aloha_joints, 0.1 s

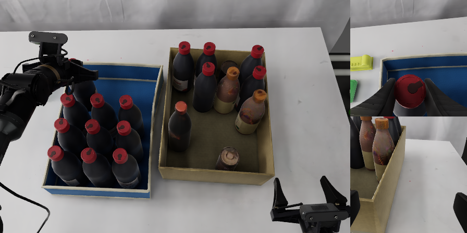R joints 4 2 1 -5 19 4, 180 -294 166, 97 2 -26, 3 -100 2, 100. L joints -5 95 -75 -3 28 3, 465 234 237, 73 -9 -68, -13 -99 -1, 30. Camera -3 0 865, 46 -2 -89, -2 -100 1
[-0.094, 1.654, -1.301, -0.057, 0.495, 0.050, 0.30, 0.067, 0.029, 0.012, -0.091, 0.337, 0.077, 1.00]

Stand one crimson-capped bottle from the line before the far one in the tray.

[-0.073, 1.666, -1.242, -0.083, 0.440, 0.078, 0.00, 0.067, 0.029, 0.012, -0.091, 0.337, 0.077, 1.00]
